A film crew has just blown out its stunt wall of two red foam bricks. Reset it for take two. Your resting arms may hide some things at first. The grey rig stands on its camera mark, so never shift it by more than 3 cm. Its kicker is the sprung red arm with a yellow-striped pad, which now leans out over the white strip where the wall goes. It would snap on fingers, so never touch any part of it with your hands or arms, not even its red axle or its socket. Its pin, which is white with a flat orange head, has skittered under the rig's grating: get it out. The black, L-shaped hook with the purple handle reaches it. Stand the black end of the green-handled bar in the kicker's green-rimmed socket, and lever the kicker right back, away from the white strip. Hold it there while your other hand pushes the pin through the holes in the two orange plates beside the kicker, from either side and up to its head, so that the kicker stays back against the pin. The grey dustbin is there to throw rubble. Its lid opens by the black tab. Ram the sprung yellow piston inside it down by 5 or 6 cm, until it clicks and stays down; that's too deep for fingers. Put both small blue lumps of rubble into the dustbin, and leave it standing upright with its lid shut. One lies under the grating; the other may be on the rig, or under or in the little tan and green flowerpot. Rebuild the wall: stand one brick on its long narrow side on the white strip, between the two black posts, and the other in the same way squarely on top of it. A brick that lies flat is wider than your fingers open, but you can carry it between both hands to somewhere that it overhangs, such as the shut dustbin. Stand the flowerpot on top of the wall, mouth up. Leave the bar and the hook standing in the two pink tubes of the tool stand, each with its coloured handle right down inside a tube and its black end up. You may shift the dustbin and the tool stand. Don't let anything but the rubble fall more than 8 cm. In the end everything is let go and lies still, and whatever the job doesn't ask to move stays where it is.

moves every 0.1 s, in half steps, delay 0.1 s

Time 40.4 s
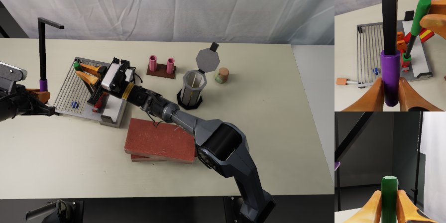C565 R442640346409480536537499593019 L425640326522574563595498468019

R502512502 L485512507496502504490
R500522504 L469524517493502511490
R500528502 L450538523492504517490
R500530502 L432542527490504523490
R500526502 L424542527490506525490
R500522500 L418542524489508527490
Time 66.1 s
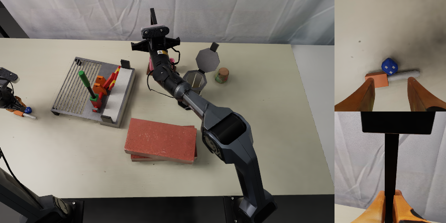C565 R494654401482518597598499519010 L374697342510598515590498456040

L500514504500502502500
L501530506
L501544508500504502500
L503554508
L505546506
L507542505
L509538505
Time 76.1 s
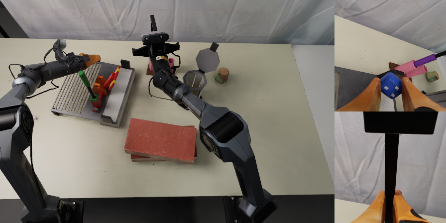C565 R494661401482519596598499519010 L445678386571537560560423477026

hold
hold
hold
hold
hold
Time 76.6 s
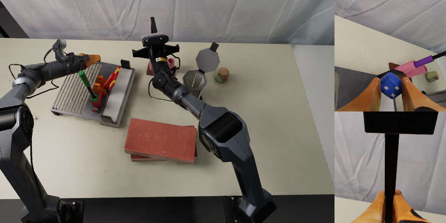C565 R494663401482519597598499518010 L445678386571537560560423477026

R500512500
R500526500
R500540502
R500548502
R500536502
R500530502
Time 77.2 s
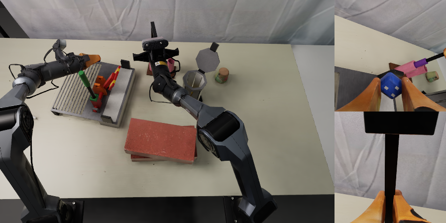C565 R494668401482519596598499518010 L445678386571537560560423477026

R500526502502502500492
R500526502
R500522502
R500518502
R500514502
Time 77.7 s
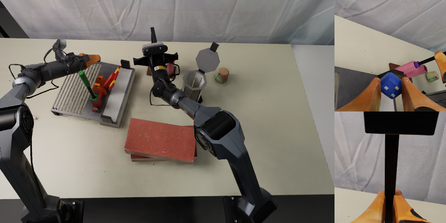C565 R494674400483519597598498518010 L445678386571537560560423477026

R500516502
R500516502
R500512502
R500508502502500502522
R500502502502500502522
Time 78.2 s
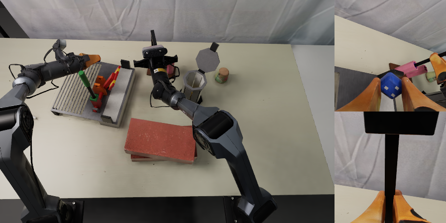C565 R494677400483519597598498518012 L445678386571537560560423477026

R502500502502500502515
R502504502
R502506502
R502504502
R502504502
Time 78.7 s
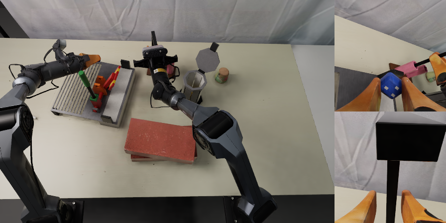C565 R494677400482518597598499518030 L445678386571537560560423477026

R502504502
hold
hold
hold
hold
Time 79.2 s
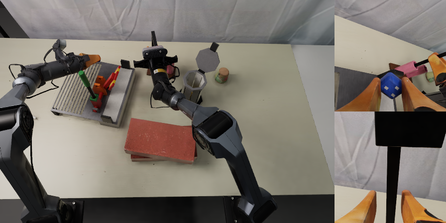C565 R494677400482518597598499518030 L445678386571537560560423477026

R506496481 L510490501502504502490
R510494459 L520480504504508504490
R506488441 L541462506511514507490
R498476434502496500500 L555450505513520509490
R491474449 L546458502511518509490
R484474455502494502500 L550456497511520509490
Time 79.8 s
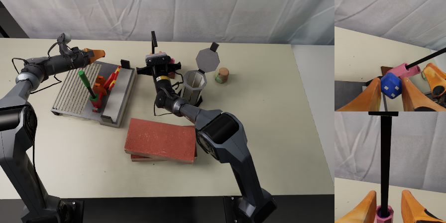C565 R497678392483519597598498518030 L451672388575535556559426468026

R480474458502492502500 L554452497513520511490
R480474454500490500500 L560446496515522513490
R473470446500486500500 L568444492515522515490
R468468439500482500500 L569444487515522515490
R464468435500480500500 L567446486515522515490
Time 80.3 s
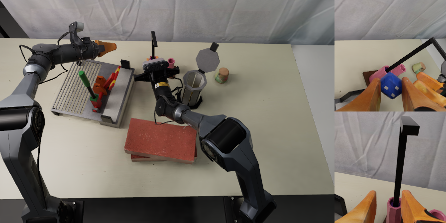C565 R494674383478519595597497523030 L464662388580535548558433453026

R469468431498480500500 L567448482515520515490
R475470430498480500500 L566450480515518515490
R481474429496480500500 L566452478515518515490
R490478433494480501500 L568454475516516517490
R500482436494482501500 L570456473516516517490
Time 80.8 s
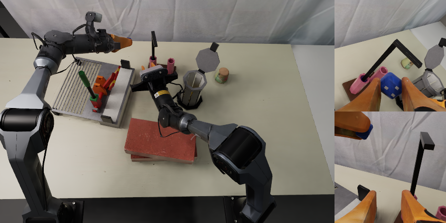C565 R490667370466519592594497535030 L479652385584538540555444438026

R504484439494484501500 L568458473516514517490
R511488445492486503500 L568460473516512517490
R517490448492488503500 L570464471516512517490
R522492454492490503500 L568466471516510517490
R532496459492494503500 L568472471516508517490
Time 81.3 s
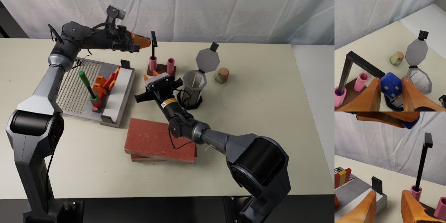C565 R492664360458522588590500543030 L493646379584542533551455427026

R543498462492496505500 L570478471518506516490
R545500464490496505500 L568480475518504516490
R557504464488500505500 L568488477518502518490
R569506463488502505500 L566496478516500519490
R575510463488502505500 L564500480516500517490
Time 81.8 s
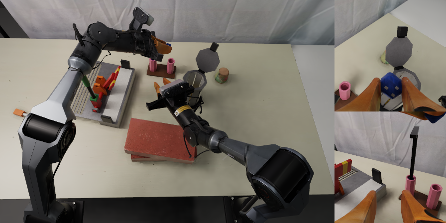C565 R503663352455525586589505545030 L511643370582550529548469418026

R577516465486504505500 L561510484516498517490
R577520467486506505500 L559518488516496517490
R577524469486508505500 L557528491516496517490
R554516477490506505500 L536520501513496513490
R552520477490506503500 L532534503511494513490
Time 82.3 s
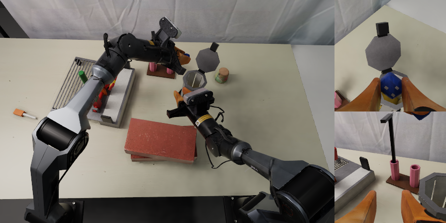C565 R519666345458530586591512540030 L526647364576557531548481415026

R560524472490508501500 L537548505511494515490
R571530467488510501500 L543556506512492517490
R569536465488510499500 L542568502512494517490
R561536466490508497500 L534568503509494515490
R549532469492506497500 L525558508509494511490
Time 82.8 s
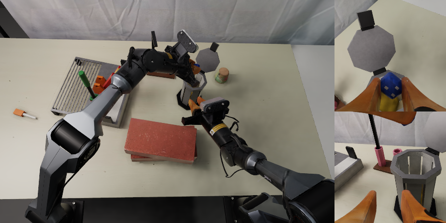C565 R532672339463536586593516533030 L535657361570563534550491414026

R530518479 L511538511507494507490
R522514482498500496500 L503532512506496503490
R518514482499500494500 L499532514506496503490
R518514482499500494500 L501532514506496503490
R515512487 L501526514506496501490
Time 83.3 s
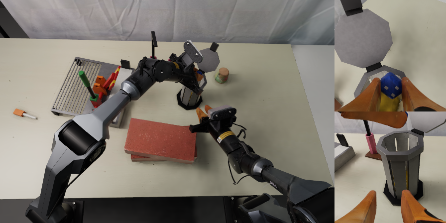C565 R538677335466540585594515531030 L537665360566566536551495414026

R509504493 L501522510506498501490
R504498496 L499520510506498501490
L499520510
L499520510
L499522510
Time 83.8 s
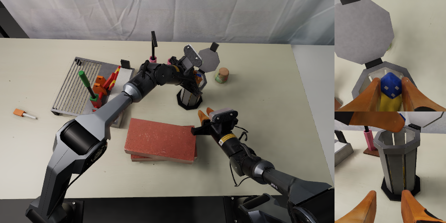C565 R540678333467541585594514531030 L538670361565566537551497414026

L499516510
L501510508
L499506508
L499504508
L499502508
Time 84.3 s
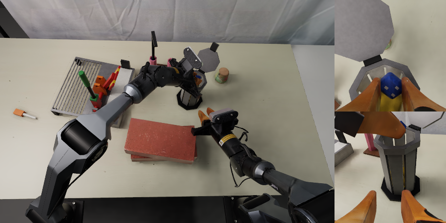C565 R540678333466541585594513531030 L538672361565566537551497414026

L499502510
L499502508
L498502504
hold
hold
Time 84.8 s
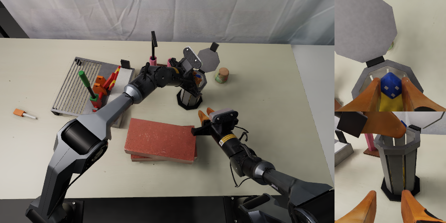C565 R540678333466541585594513531030 L538672362565565539552498415026

hold
hold
L500500500500500500517
L500500500500500500517
L500500500500500500513
hold
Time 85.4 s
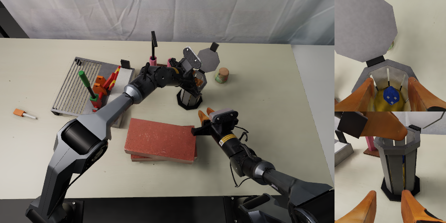C565 R540678333466541585594513531030 L538672362565565539552498415041

hold
hold
hold
hold
L500478500
L500456500
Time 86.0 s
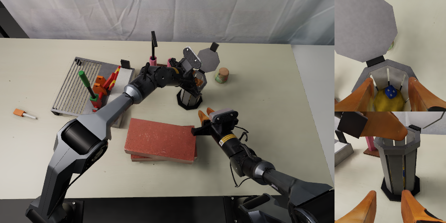C565 R540678333466541585594513531030 L538672362565565539552498415041

L492430499500500498500
L484416498500502498500
L472410497502504498500
L456404504504504496500
L437406514508502499500
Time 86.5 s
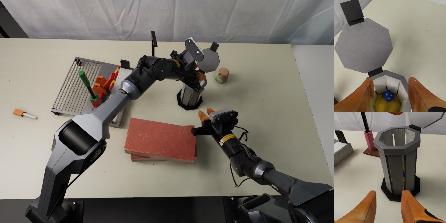C565 R540678333466541585594513531030 L537660361567564537550497414041

L427412519510504501500
L422426524513502505500
L420438528513502509500
L440456522511502507500
L436470524511500511500
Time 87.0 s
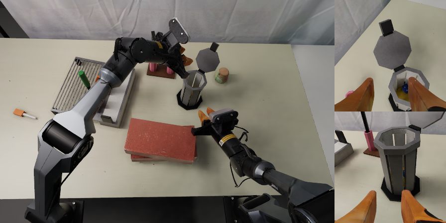C565 R540678333466541585594513531030 L524647366567563540549504413041

L426476529513498515500
L428478529513498515500
L421482534514496519500
L415488536514494521500
L411492539514494523500
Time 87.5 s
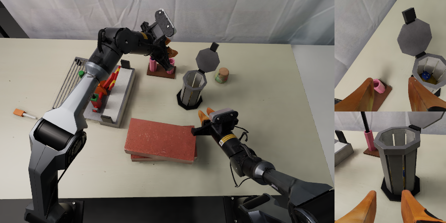C565 R540678333466541585594513531030 L512645372560566545548515414041

L407498539512492525500
L405502537512492525500
L405504537511492527500
L432500525508494519500
L432506521506496520500
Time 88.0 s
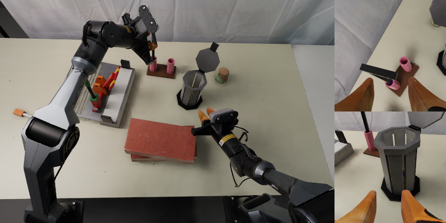C565 R540678333466541585594513531030 L495647380547571552548529417041

L426512523506494522500
L412518526506494526500
L429512519504494520500
L429512519504494520500
L421514518504494522500
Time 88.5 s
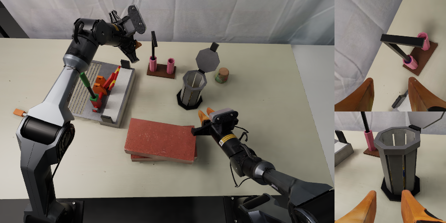C565 R540678333466541585594513531030 L482651385537575556545538419041

L410520521503492528500
L429512517504494520500
L427510513502494520500
L421518512500494524500
L409522513501494528500
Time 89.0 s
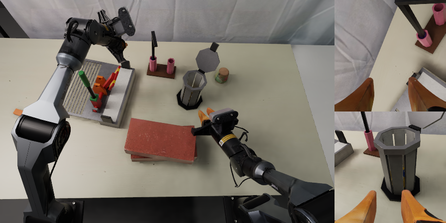C565 R540678333466541585594513531030 L469655388525578557541545421041

L429516509500494520500
L426518505500496522500
L420520504500496524500
L408524505501496528500
L428510505500496520500
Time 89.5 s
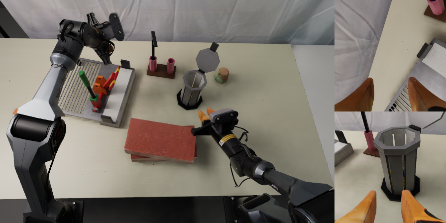C565 R540678333466541585594513531030 L457660389513582556535550420041

L426508501500496522500
L421512495498496524500
L409522493497498528500
L427512495498498522500
L427510491496498522500
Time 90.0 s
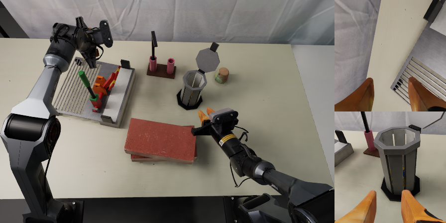C565 R540678333466541585594513531030 L441667388498584554526553419041

L422512485496500524500
L412518480495500529500
L430512487496500520500
L430512483494500521500
L425514477492502523500
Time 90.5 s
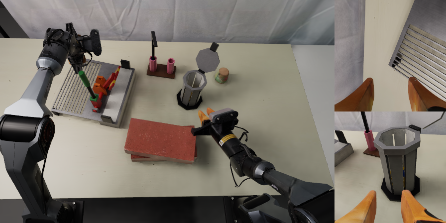C565 R540678333466541585594513531030 L428672385486585550517552416041

L415520470491502529500
L432512478494500521500
L435512474492502521500
L432514466490504523500
L422520457486506525500
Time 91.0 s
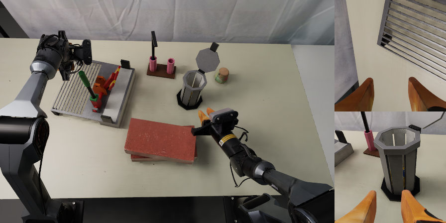C565 R540678333466541585594513531030 L416677380476586545507547412041

L437512470490504519500
L440512465490504519500
L440514456488506521500
L431520446484508524500
L444512461488504517500
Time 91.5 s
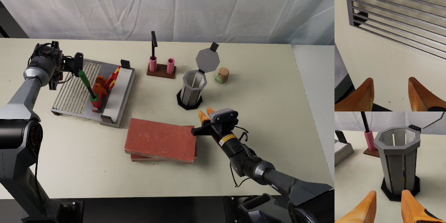C565 R540678333466541585594513531030 L405683371467587538497539408041

L448512457485506515496
L447516447484508518500
L442522435480510520500
L453514452485506515500
L457512450485506513500
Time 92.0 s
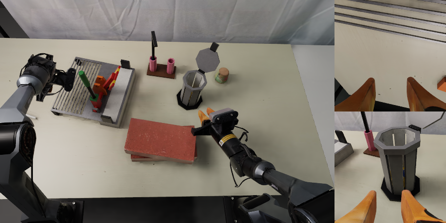C565 R540678333466541585594513531030 L396688361460587529487526404038

L456514442485508513500
L451520428479510516500
L461514447485508513500
L467512449485508511500
L471510449487508509500
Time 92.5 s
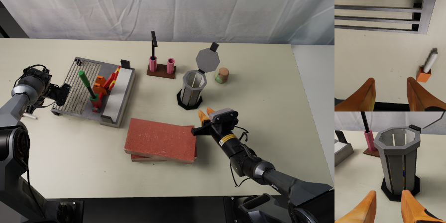C565 R540678333466541585594513531030 L389692349456587522480514403038

L471510445485508509500
L471510451487506509500
L479504468491504507500
L481500474492502505500
L484500475494502505500
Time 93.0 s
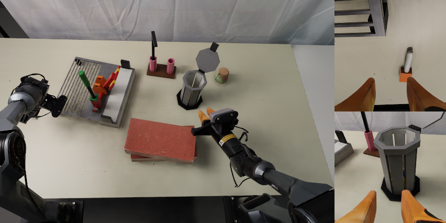C565 R540678333466541585594513531030 L386695341454587517475505403038

L483500473494502505500
L484500475494502505500
L484498477494502505500
L484498479494502505500
L484498477494502505500
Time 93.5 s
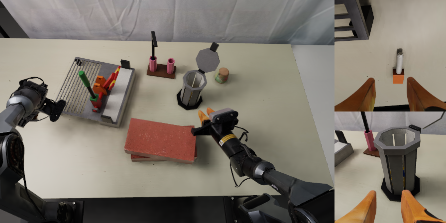C565 R540678333466541585594513531030 L386696337453587515473502404038

L484500477494502505500
L486498483496502504500
L487496489
L487494491
L487494493
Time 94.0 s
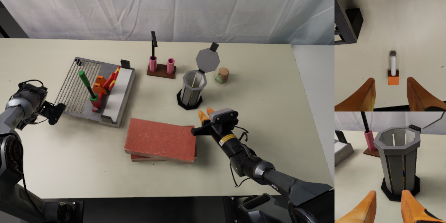C565 R540678333466541585594513531030 L385697335453587514471500404038

L489494493
L489494493
L491494493
L493496495
L498498496
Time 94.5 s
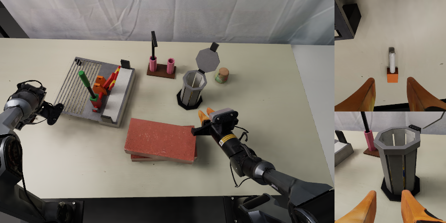C565 R540678333466541585594513531030 L384696335452587515471500404038

hold
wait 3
L488516501498498500500
L478532504498496502500
L469546509
L469552511
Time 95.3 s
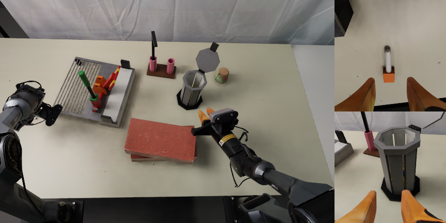C565 R540678333466541585594513531030 L381698334451586513472498404038

L477544512
L481536512
L485534511
L487530509
L491524509
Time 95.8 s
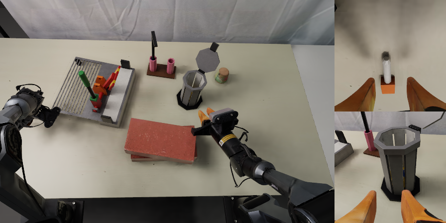C565 R540678333466541585594513531030 L377706335451586513472498404038

L493520509
L493520509
L493520509
L491522511
L493520511
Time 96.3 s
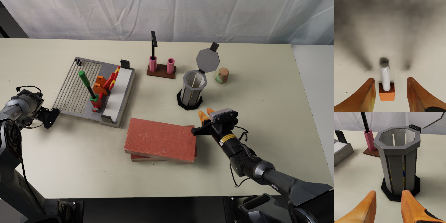C565 R540678333466541585594513531030 L375709336451586513472498404038

L495514511
L497508508
L499506508
L499506508
L501506508
L501506508
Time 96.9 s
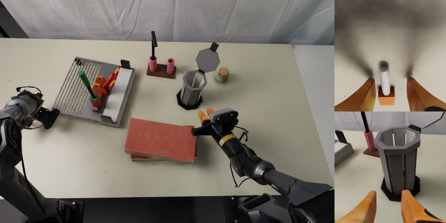C565 R540678333466541585594513531030 L374711336451586513472498404038

L501504506
L500502504
hold
hold
hold
R486490501504494502500 L500502500500498500462
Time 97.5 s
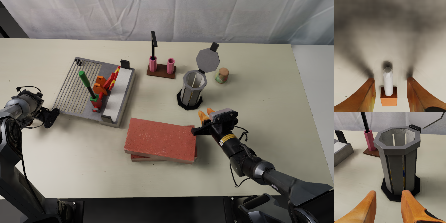C565 R540678333466541585594513531030 L374711337451586513472499404038

R472482503509490505500 L500502500500498500462
R462468500513488511500 L500480498500498500478
R455456494515484515500 L502458496498500500491
R454440478518482522508 L505428506504496500491
R453426466521480528508 L506402520512490501491
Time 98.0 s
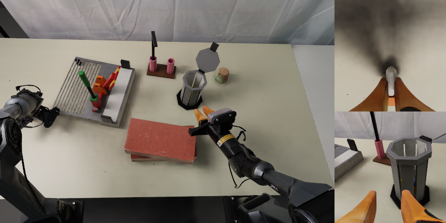C565 R535673332459533585591516538032 L374709337451586513472499404009

R459432466518482524506 L513398529518486498491
R465448473516486519500 L521402534522484496491
R470458479513488515500 L527408536524484494491
R481474486509492511500 L524434524516490495491
R479478494507492509500 L528434523517488492491
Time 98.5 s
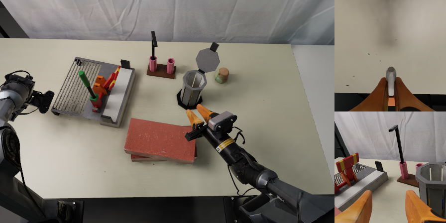C565 R528662328448516584584523548040 L375693343450585518482510402009

R476478496507492507500 L535430525519486490491
R472476499509490507500 L541418528525484488491
R466478503511490505500 L551414529527484483491
R463480510511490505500 L557414529526484481491
R463484512510492503500 L557422525524486480491
